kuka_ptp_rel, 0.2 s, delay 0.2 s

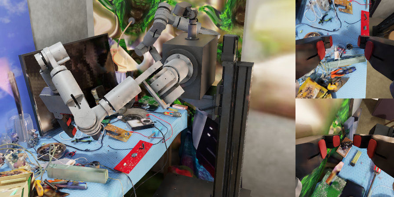R joints 20 110 51 82 -152 -69 -48, 176 -532 59, -49 -21 -85, -35 93 -3, 21. L joints -136 -50 104 -99 -88 118 45, 384 366 169, -5 -50 -87, -100 2 5, 106. Camera -420 1593 866, 35 -87 -34, -93 -37 0

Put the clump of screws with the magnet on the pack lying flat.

R: PTP_REL {A1 -0.30, A2 1.22, A3 0.04, A4 0.05, A5 0.14, A6 0.05, A7 1.27}
R: GRIP(11.8)
